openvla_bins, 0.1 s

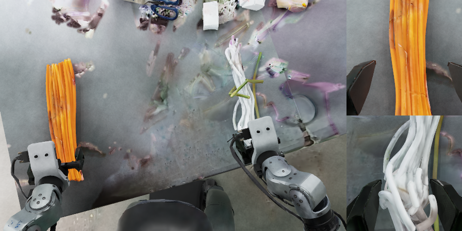R 178 43 796, -17 -47 86, 97 -25 6, 51. L -258 81 777, -9 -56 82, 99 -13 2, 81. Camera 853, 0 -16 -99

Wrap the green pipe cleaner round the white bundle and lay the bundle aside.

139 124 129 128 129 134 34 128 128 128 128 128 128 255
